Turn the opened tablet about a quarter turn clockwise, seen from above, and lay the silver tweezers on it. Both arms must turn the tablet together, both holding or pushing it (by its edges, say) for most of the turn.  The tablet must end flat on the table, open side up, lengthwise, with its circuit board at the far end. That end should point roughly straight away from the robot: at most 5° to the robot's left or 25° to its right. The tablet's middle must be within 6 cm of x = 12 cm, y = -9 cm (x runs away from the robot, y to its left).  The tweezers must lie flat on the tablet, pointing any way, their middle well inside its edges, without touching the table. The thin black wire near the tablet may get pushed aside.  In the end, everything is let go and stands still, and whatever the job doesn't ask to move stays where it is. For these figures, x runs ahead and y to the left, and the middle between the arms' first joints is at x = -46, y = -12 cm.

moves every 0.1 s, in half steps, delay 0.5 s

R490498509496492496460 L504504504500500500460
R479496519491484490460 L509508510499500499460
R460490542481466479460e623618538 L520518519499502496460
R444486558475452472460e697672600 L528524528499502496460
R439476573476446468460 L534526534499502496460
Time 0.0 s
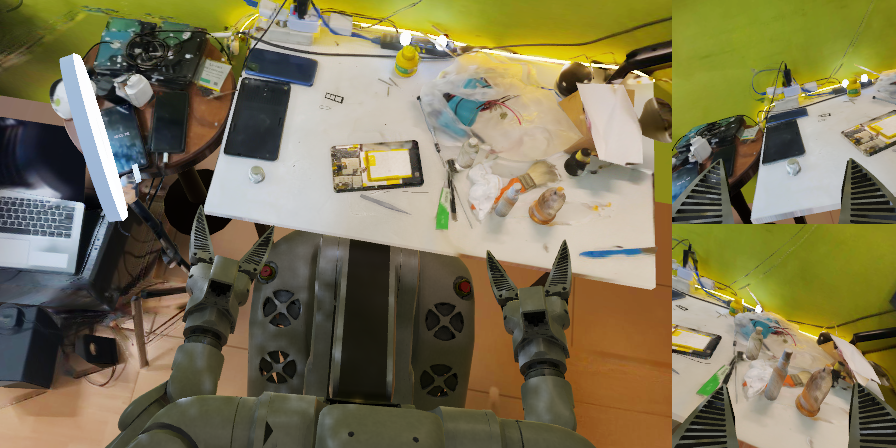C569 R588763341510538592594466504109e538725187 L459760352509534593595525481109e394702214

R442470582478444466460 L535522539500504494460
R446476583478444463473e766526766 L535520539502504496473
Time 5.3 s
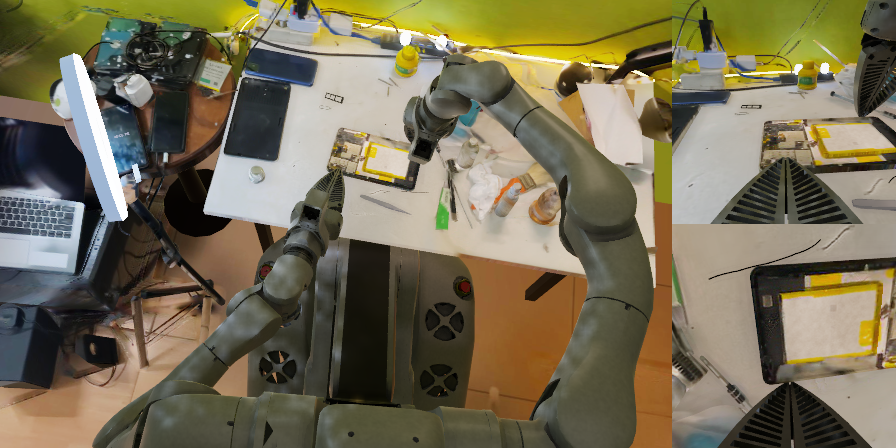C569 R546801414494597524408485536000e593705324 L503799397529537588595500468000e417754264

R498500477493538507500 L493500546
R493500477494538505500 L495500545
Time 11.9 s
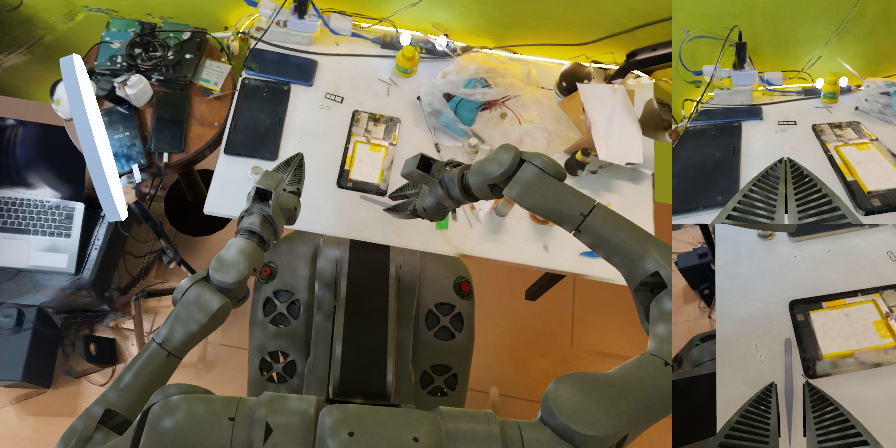C569 R531801377450585519535500594025e622721296 L485787397531537587594500466000e404744257

R501502499500500500493
R501492499
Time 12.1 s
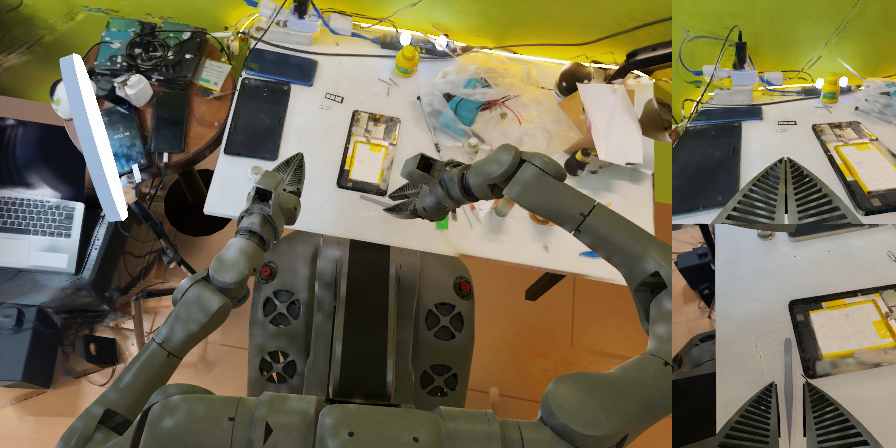C569 R531801377450585520536499593008e622722296 L485787397531537587594500466000e404744257

R501482499
R503466506
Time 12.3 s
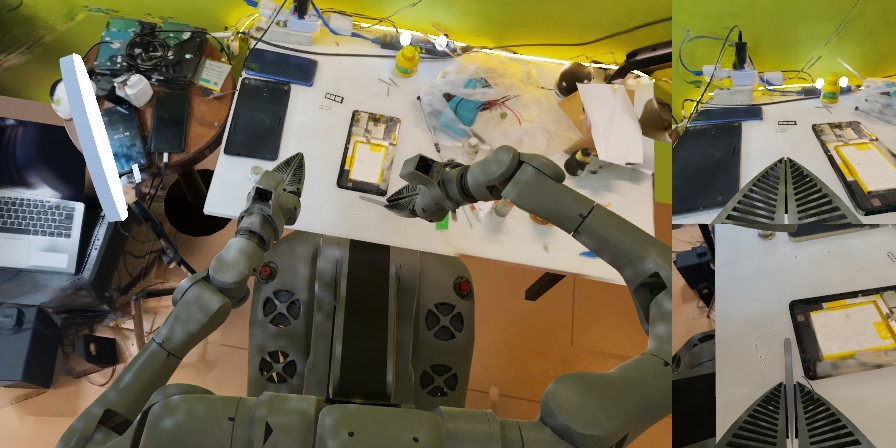C569 R530801376450585519535500594008e622722296 L485787397531537587594500466000e404744257

R502452514
R501466513
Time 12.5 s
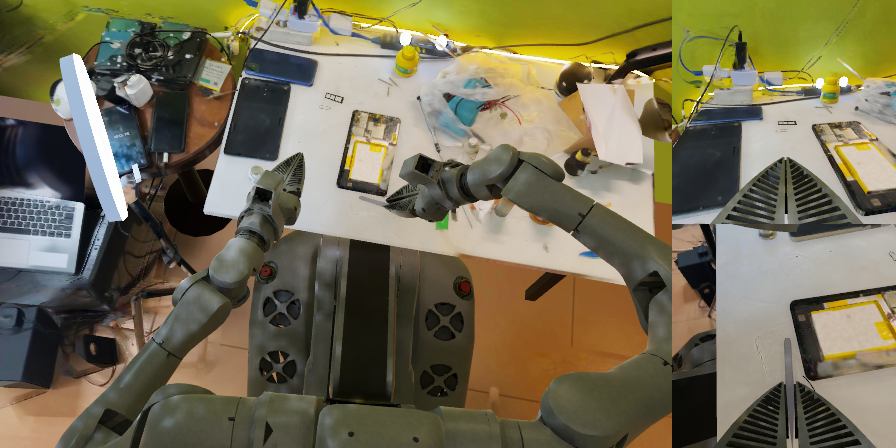C569 R530801376450585519535500594008e622722296 L485787397531537587594500466000e404744257

R501484507
R499494501
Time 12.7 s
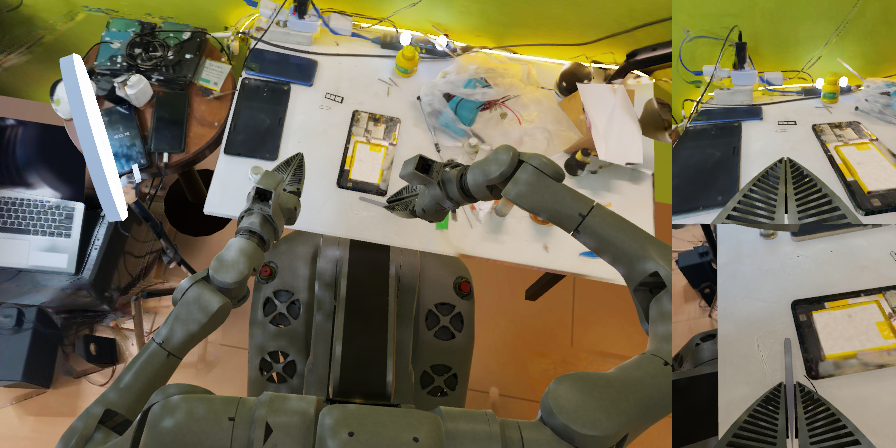C569 R530800376450585518535500594008e622721296 L485787397531537587594500466000e404744257

R499494501
R500494503
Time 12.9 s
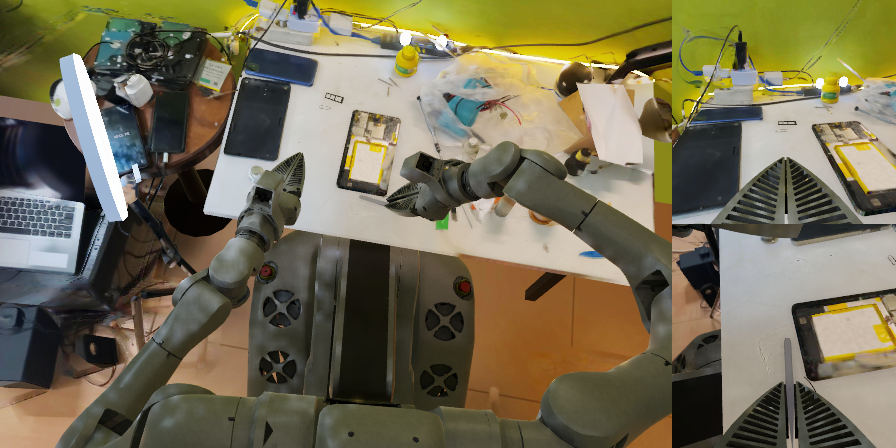C569 R531796377450585519535500594008e623719297 L485787397531537587594500466000e404744257

R500494503
R500496503
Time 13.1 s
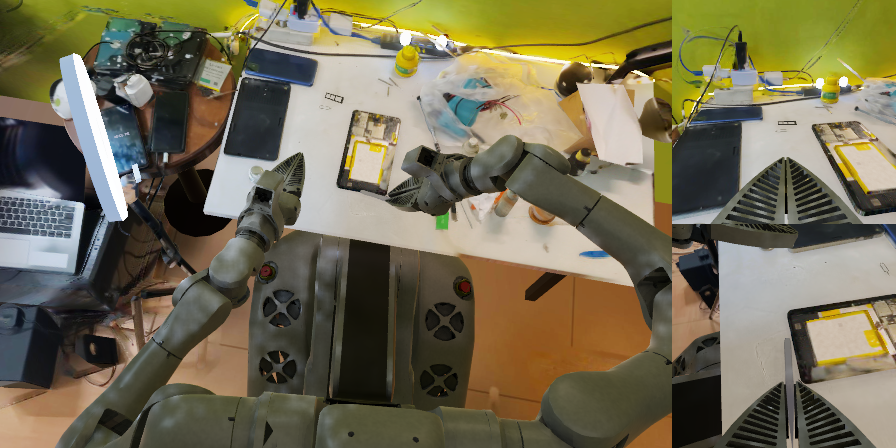C569 R531795377450585519535500594008e623719298 L485787397531537587594500466000e404744257

hold
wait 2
R493494519
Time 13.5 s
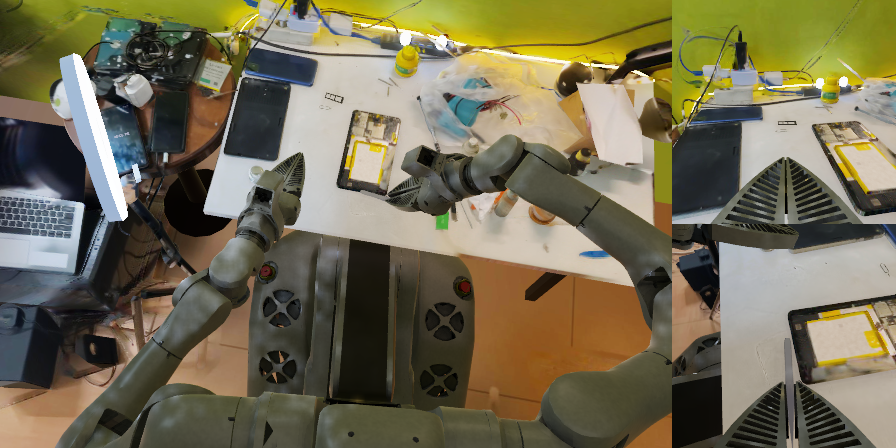C569 R531795377450585519535500594008e623719298 L485787397531537587594500466000e404744257

R487490539
R475494568
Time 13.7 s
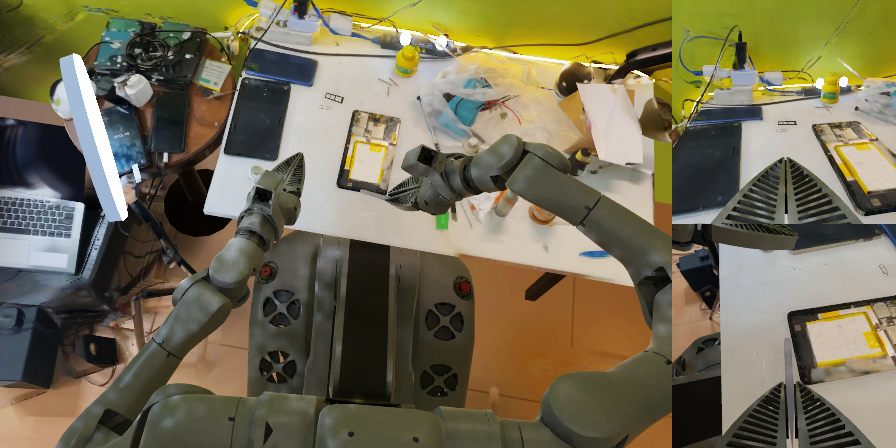C569 R531794378450585519535500594008e622719298 L485787397531537587594500466000e404744257

R466496587
R460502590
R462510583
R473518557
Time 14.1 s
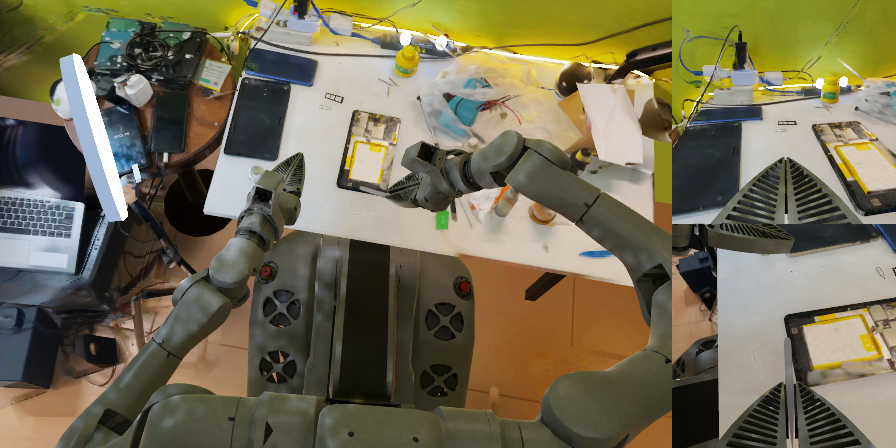C569 R530793383450585519535500594008e619718302 L485787397531537587594500466000e404744257

R478520536e455514519
R489520515e473516508
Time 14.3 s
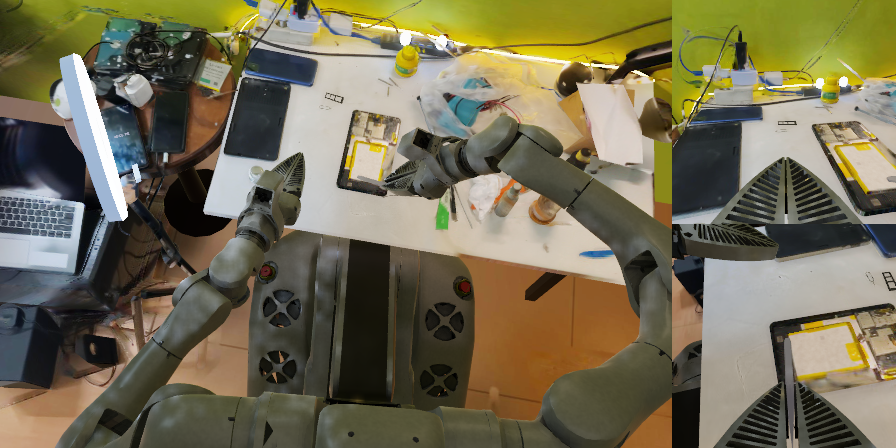C569 R527793392451585519536500593008e613718308 L485787397531537587594500466000e404744257

R490520501
R496516498
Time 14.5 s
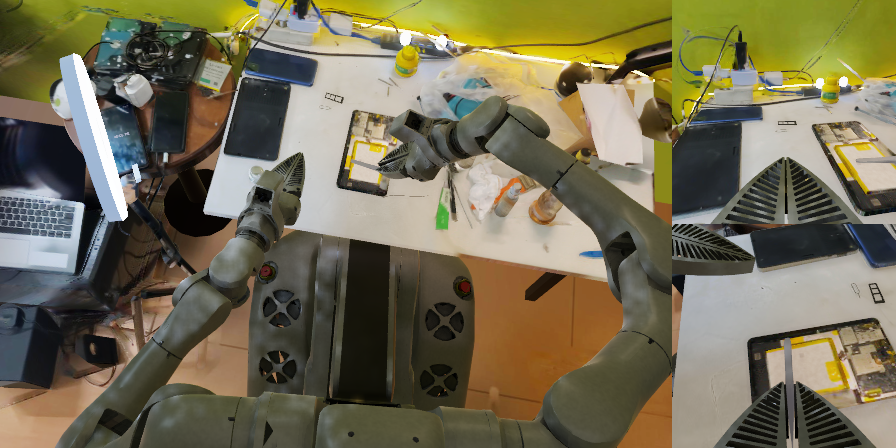C569 R525794398451585519536500593008e609718311 L485787397531537587594500466000e404744257

R497512497
R499510499
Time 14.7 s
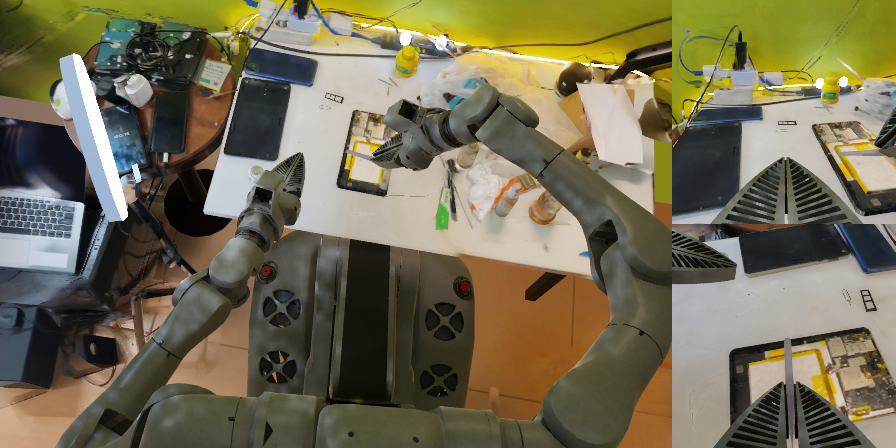C569 R523796403451585519535499594008e604719314 L485787397531537587594500466000e404744257

R499508499
R499508499499500499515
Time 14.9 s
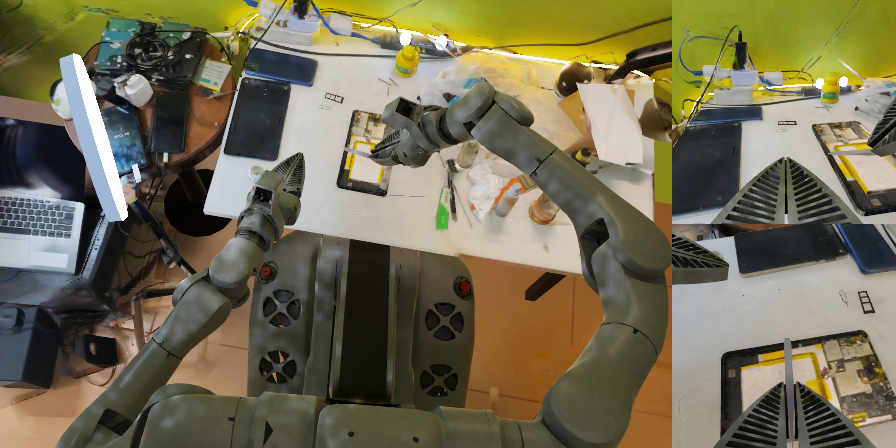C569 R522797403450585519535500594008e603720314 L485787397531537587594500466000e404744257

R500508497499500499515
R500506497500500500512
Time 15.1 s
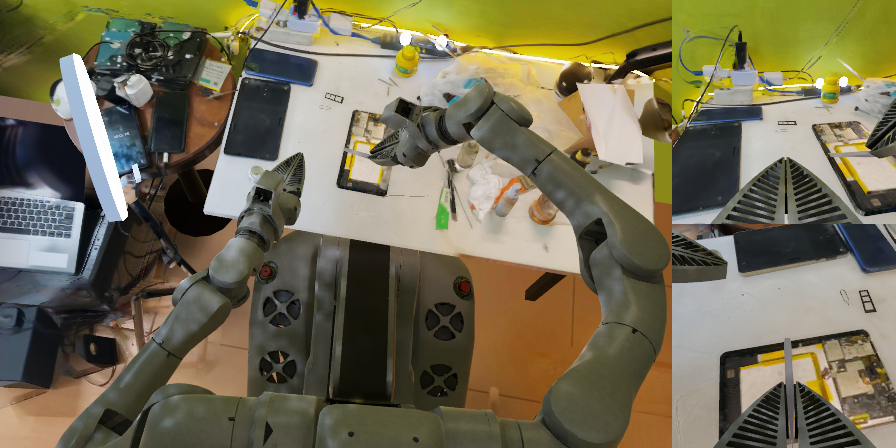C569 R522797403450585519535500594008e602720314 L485787397531537587594500466000e404744257

R500504497
hold
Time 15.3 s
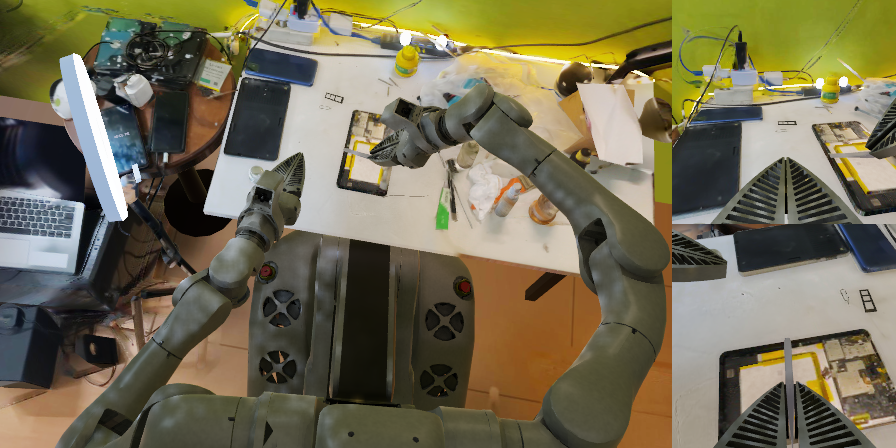C569 R522798403450585519535500594008e602720314 L485787397531537587594500466000e404744257

hold
hold
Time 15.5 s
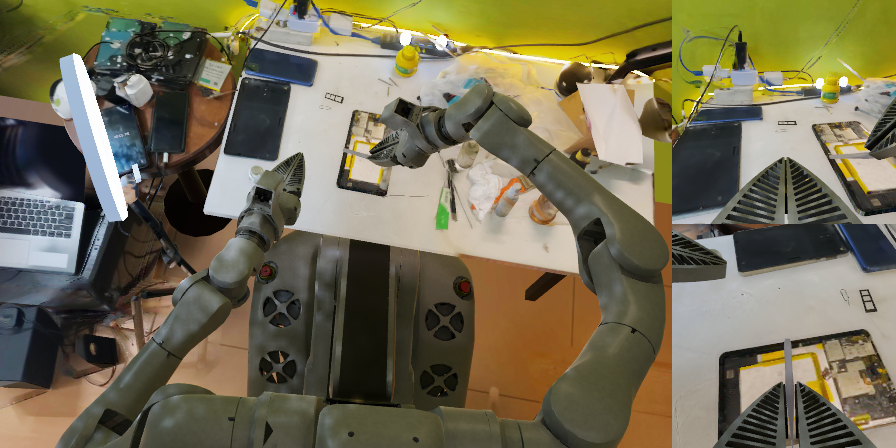C569 R522798403450585519535500594020e602720314 L485787397531537587594500466000e404744257

hold
hold
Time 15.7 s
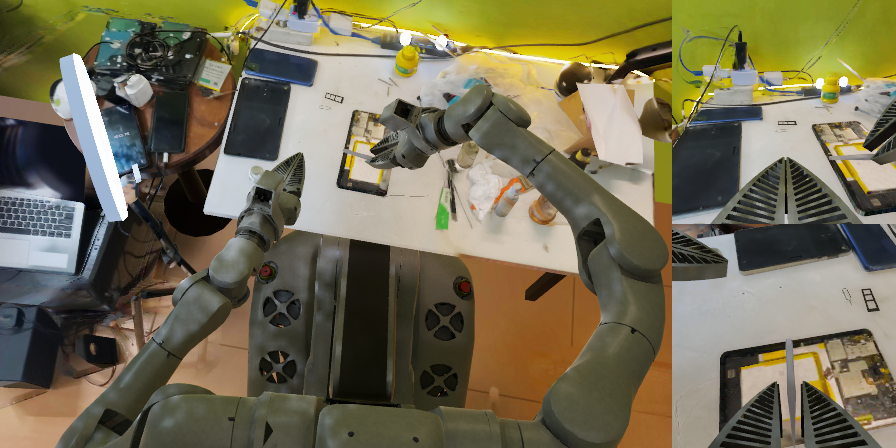C569 R522799403450585519535500594021e602721314 L485787397531537587594500466000e404744257

hold
hold
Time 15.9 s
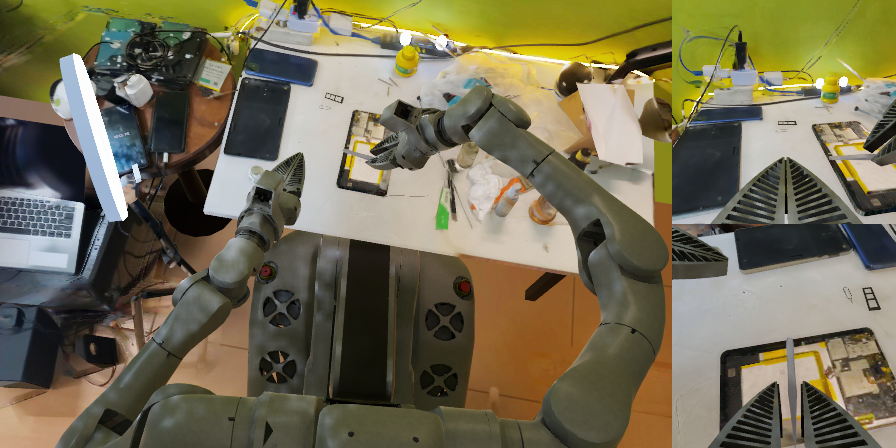C569 R522798403450585519535500594023e602721314 L485787397531537587594500466000e404744257

R501478499500500500509
R503456495500500500509
R515430481500500500505
R526416466
R536424457
R541438450
R529468469
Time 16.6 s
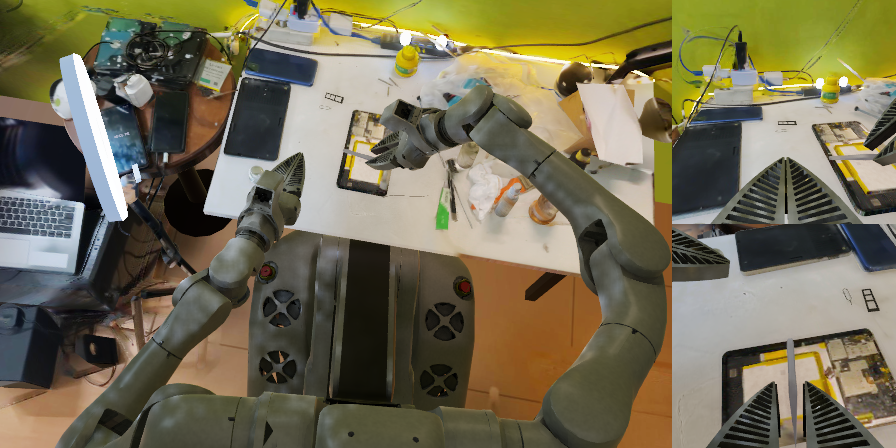C569 R522793401450584519535500594029e605719314 L485787397531537587594500466000e404744257

R515490492
hold
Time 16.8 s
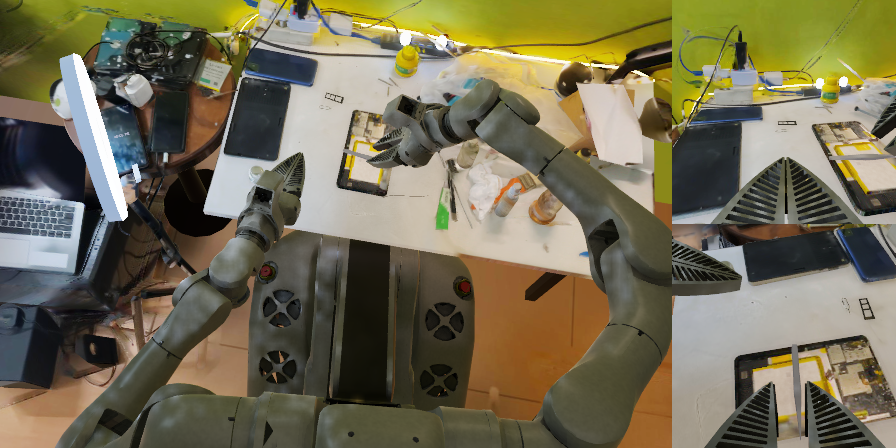C569 R524785397450584519535500594029e609716312 L485787397531537587594500466000e404744257

hold
hold
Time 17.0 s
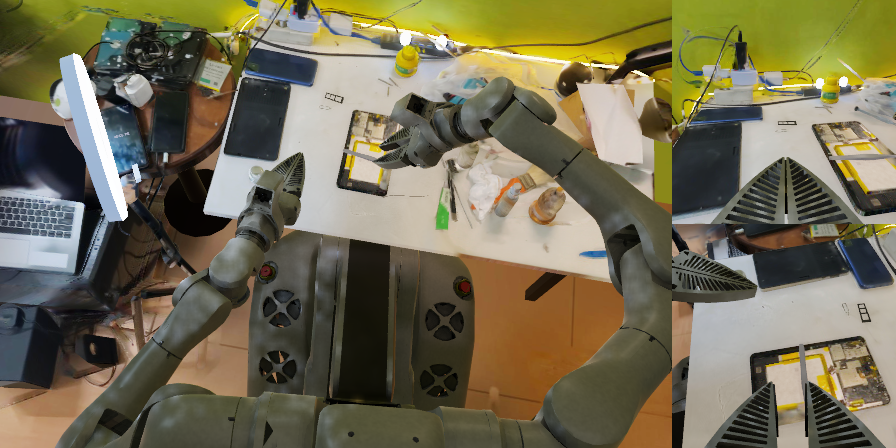C569 R527780393450584519535500594029e613714311 L485787397531537587594500466000e404744257

hold
hold
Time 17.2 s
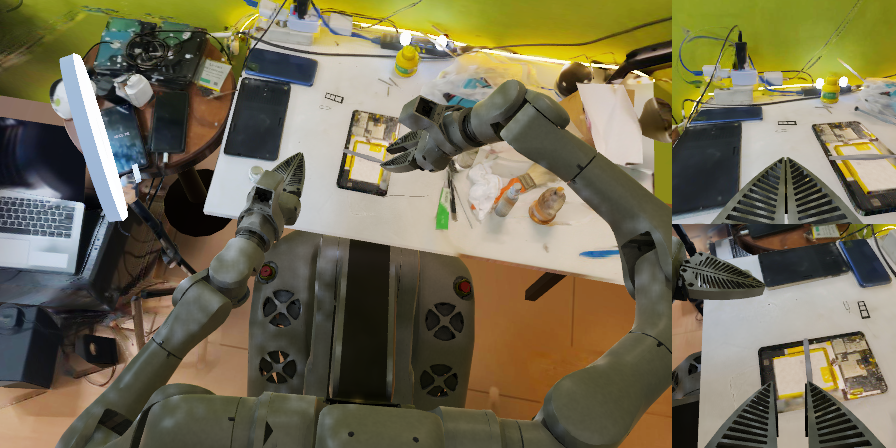C569 R528779392450585519535500594029e615713309 L485787397531537587594500466000e404744257

hold
hold
